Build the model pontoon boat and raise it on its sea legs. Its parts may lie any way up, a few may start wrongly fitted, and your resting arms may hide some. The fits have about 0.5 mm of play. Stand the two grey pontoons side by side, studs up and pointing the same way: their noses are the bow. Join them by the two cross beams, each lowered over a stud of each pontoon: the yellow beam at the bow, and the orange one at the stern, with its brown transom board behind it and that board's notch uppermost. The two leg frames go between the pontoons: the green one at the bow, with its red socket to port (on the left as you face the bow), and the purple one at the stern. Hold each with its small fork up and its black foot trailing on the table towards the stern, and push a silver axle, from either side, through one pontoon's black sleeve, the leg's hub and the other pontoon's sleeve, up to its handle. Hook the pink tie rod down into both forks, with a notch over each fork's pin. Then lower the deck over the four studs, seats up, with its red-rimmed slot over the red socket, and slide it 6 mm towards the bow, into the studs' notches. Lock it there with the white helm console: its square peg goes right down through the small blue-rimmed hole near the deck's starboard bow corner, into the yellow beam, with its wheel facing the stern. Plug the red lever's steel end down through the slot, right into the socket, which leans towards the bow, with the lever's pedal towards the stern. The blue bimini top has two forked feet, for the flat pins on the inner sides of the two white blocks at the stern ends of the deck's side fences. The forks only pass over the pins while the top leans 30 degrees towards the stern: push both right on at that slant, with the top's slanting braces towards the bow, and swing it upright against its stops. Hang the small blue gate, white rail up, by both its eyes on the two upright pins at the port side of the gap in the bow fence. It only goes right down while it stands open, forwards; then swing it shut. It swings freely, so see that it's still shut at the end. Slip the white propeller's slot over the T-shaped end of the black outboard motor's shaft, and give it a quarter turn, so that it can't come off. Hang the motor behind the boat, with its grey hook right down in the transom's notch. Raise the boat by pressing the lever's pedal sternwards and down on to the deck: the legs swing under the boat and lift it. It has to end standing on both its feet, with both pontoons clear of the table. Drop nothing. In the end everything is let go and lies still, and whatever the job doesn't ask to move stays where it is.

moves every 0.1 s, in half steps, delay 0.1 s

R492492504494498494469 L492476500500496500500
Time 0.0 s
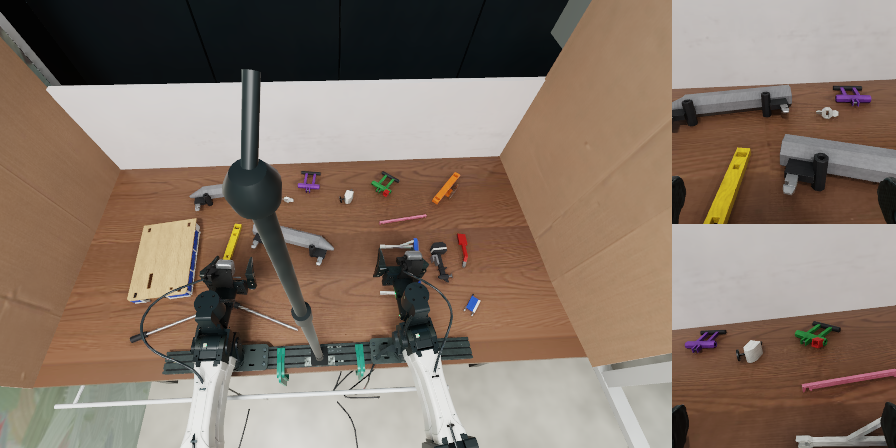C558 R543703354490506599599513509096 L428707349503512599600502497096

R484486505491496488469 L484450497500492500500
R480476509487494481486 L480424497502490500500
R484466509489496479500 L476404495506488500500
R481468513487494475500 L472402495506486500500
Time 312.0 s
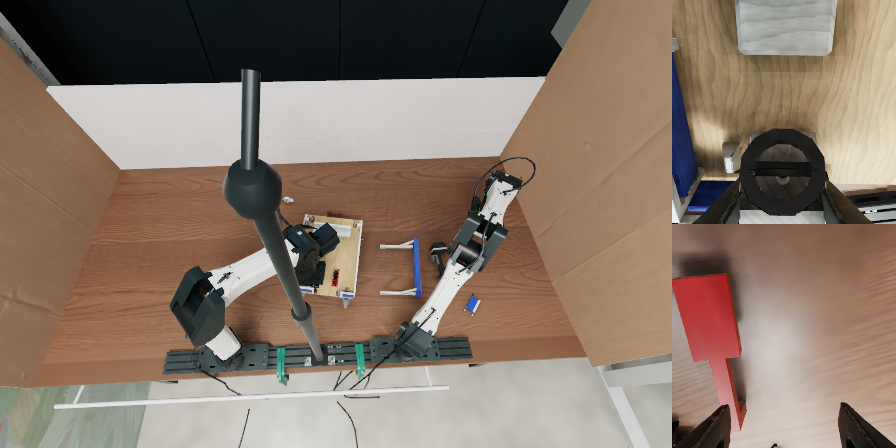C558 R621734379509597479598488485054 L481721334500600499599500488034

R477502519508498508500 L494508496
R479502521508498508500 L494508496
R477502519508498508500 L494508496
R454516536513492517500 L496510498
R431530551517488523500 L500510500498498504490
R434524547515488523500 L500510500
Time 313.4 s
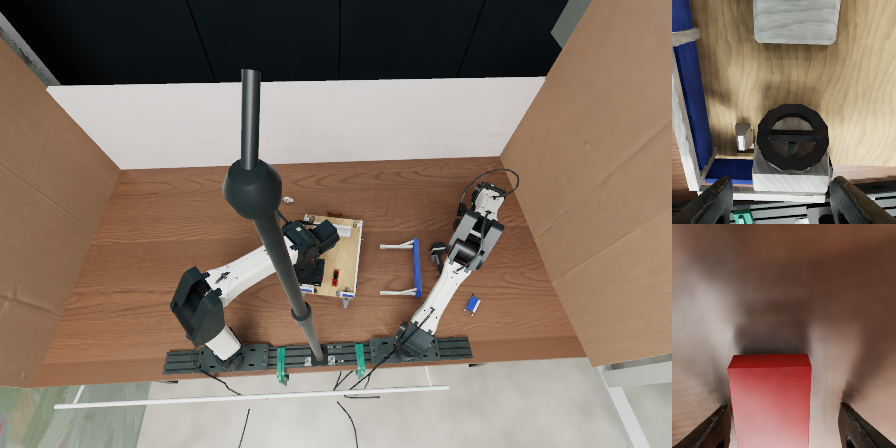C558 R614749383501599484599497488054 L480717334499600497599501489050

R488502509506500508500 L504460504
R488502507506500508500 L506458506502502498500
R488502507506502506500 L506462506
R488502507504502506500 L506466506
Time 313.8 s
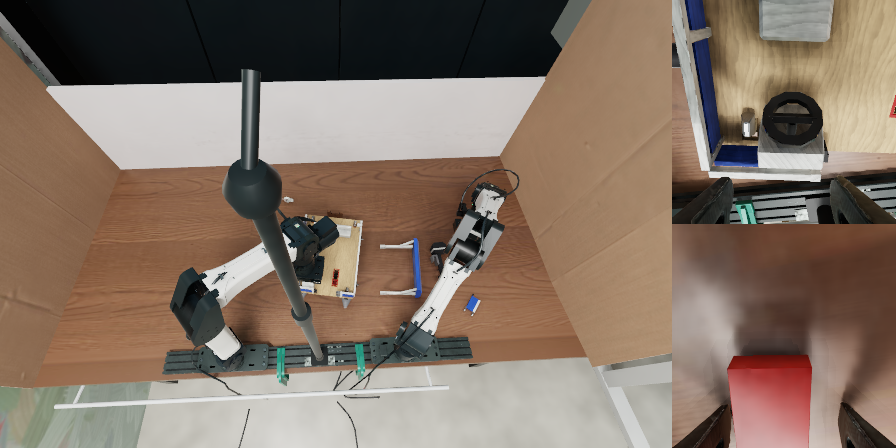C558 R614749383501599485599497488054 L480713334499600497599501489050

R488502507504502506500 L504472506500502500500
R488502507504502508500 L504476504
R488502507504502506500 L506480504502502498500
R490502510506502506500 L508486504
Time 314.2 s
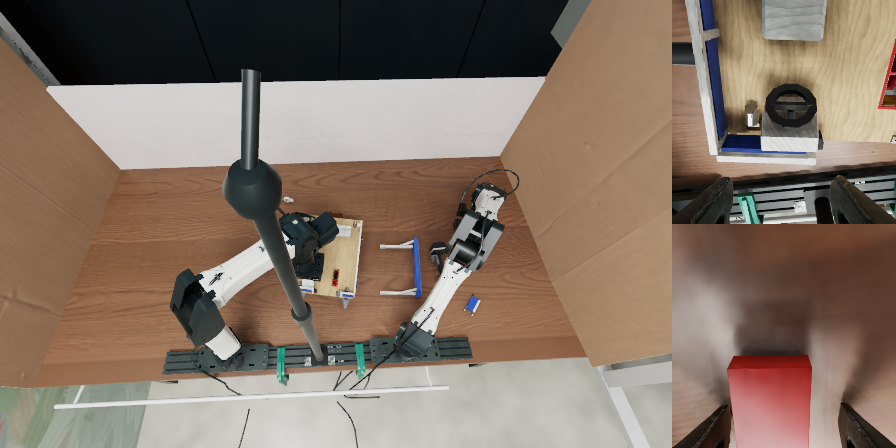C558 R614749383501599485599497488054 L480709334499600498599500489050

R490502510506502506500 L506490502
R488502507504502508500 L506490502
R488502507504502508500 L506490502
R490502510506502506500 L504488502
R489502512506502506500 L506490502
R488502509504502506500 L506490502
R488502507504502506500 L506490502
R490502510506502506500 L504490502
R490502510504502506500 L504490502
R488502507504502508500 L504488502
R490502510506502506500 L504490502
R489502512506502506500 L506488502
R488502507504502506500 L506490502
R488502509504502506500 L506490502
R488502509504502506500 L506490502
R490502510506502506500 L504490502
R490502510506502506500 L504490502
R488502507504502506500 L504492502
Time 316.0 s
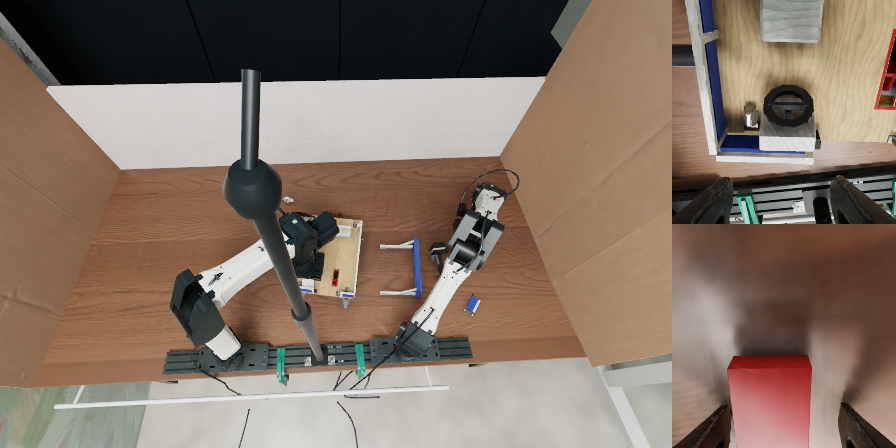C558 R614749383501599485599497488054 L480709334500600498599500489050

R488502507504502508500 L504492500
R488502509504502508500 L504492500
R490502510506502506500 L502494500
R489502512506502506500 L502494500
R490502510506502506500 L502494500
R488502507504502506500 L502494500
R488502507504502506460 L502494500
R488502507504502508460 L502494500
R488502507504502508468 L504494500
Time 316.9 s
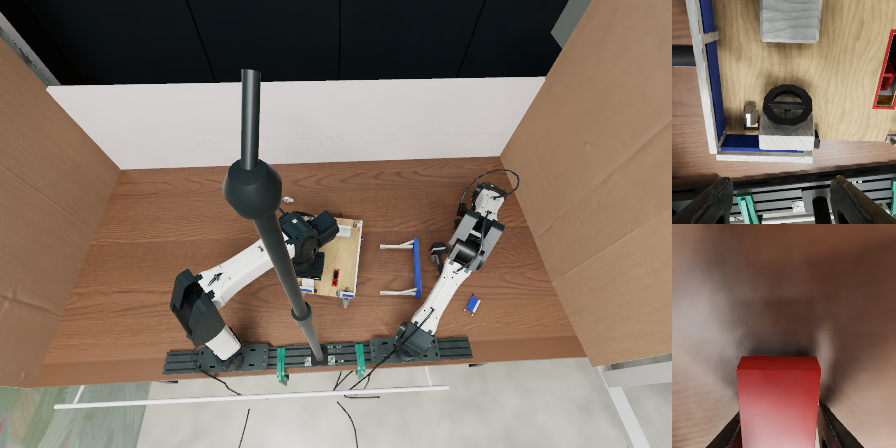C558 R614749383501599485599497488030 L480708335500600498599500489050

R490502510506500506473 L502498500
R489502512506500506473
R488502509504502506473
R488502507504502506490
R490502510506502506490
R490502510506500506490
R488502507504500508490
R488502507504500508490
R490502510506500506490
R489502512506500506490
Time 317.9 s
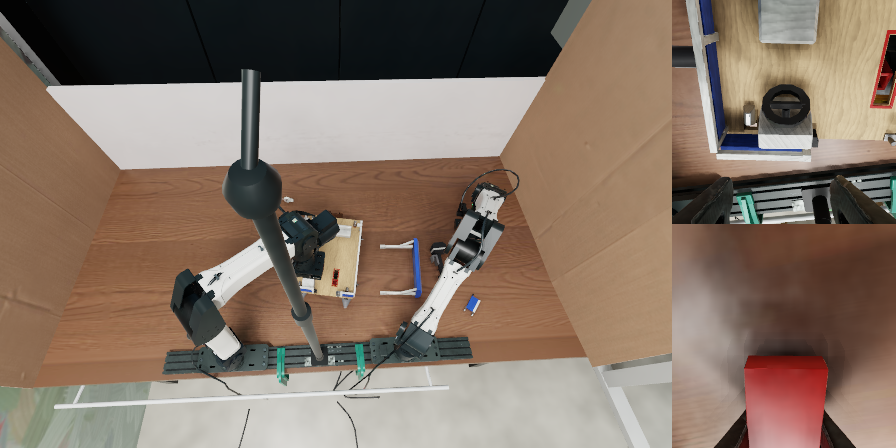C558 R614749383501599485599497488028 L480708335500600498599500489050

R488502507504500508490
R488502509504500508490
R490502510506500506490
R489502512506500506490
R490502510506500506490
R488502509504500508490
R488502507504500508490
R490502510506500506490
R489502512506500506490
R488502507504500508490
R488502509504500508490
R490502510506500506490
R489502512506500506490
R490502510506500506490
R488502507504500508490
R488502507504500508490
R490502510506500506490
R489502512506500506490
R486472509506500506490 L498498502502502494500
R483442511506500502490 L494496504503504488500
R485414517510500500490 L490496500501504484500
R492416532516500495490 L488496497501504486500
R481408525518500497490 L488494493501506484500
